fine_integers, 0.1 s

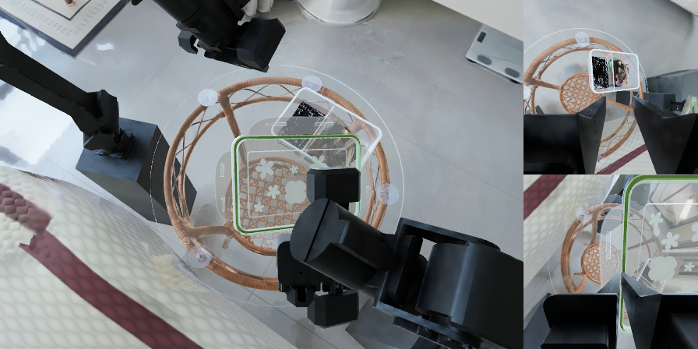R -6 -47 232, 16 51 -85, 77 48 43, 1. L 183 148 248, 26 -50 -82, -11 -86 49, 30. Camera -114 -41 721, 29 17 -94, 51 -86 0
-568,-4746,23193,-13212,-26193,-8373,58,18257,14751,24829,25849,-580,3804,3043

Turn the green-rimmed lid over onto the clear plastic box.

-568,-4746,23193,-13219,-26172,-8379,0,15864,9307,27568,23609,-1528,3708,3072
